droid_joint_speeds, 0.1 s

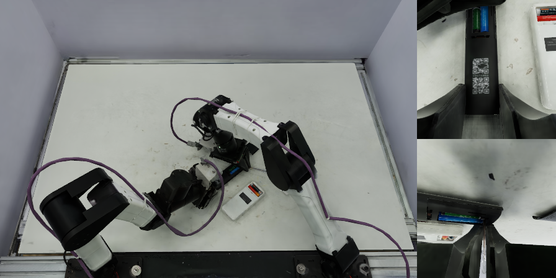R joints 40 141 117 -84 8 -20, 304 -89 19, -13 -29 -95, 88 -47 3, 3. L joints -51 95 22 47 1 0, 238 17 19, 56 -70 -45, -78 -62 -1, 40. Camera -153 26 947, 51 0 -86, -1 -100 0

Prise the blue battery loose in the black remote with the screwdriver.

[0.00, -0.16, 0.12, -0.10, -0.05, -0.01, 1.00, 0.00, 0.00, 0.00, 0.00, 0.00, 0.00, 0.78]
